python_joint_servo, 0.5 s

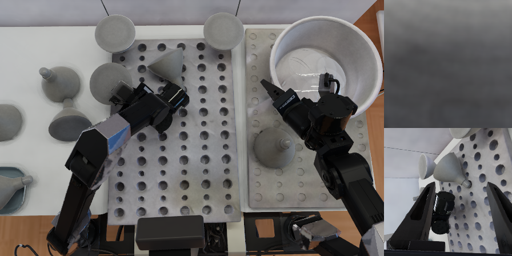R joints 15 79 -60 5 15 64, 344 -195 229, 77 46 -45, -19 -51 -84, 56. L joints -41 135 -101 55 67 -97, 405 187 47, 58 67 -46, 78 -61 10, 31. Camera 126 -9 868, 20 -1 -98, -2 -100 1
right.servo_j([0.268, 1.386, -1.048, 0.095, 0.258, 1.114])
right.gripper.move(0.056)
left.servo_j([-0.722, 2.352, -1.761, 0.962, 1.177, -1.691])
left.gripper.move(0.031)

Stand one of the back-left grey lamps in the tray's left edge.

right.gripper.move(0.057)
left.servo_j([-0.713, 2.378, -1.795, 0.964, 1.169, -1.560])
left.gripper.move(0.000)
